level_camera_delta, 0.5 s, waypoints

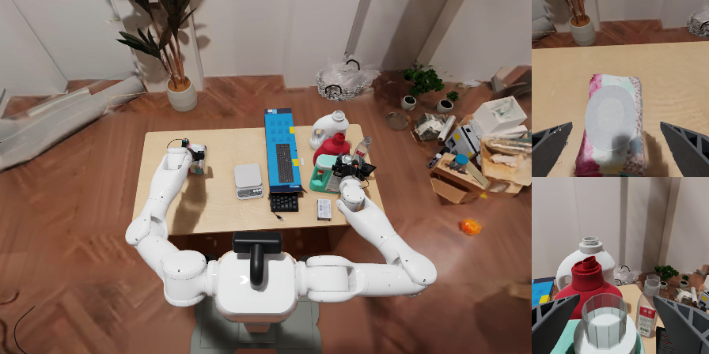R 380 1079 718, 19 24 95, 98 0 -20, 75. L -323 1220 817, 1 77 64, 100 0 -1, 82. Camera 1351, 2 87 50, 100 -2 0

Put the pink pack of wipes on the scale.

R479455469500500500501 L495549519484503501501
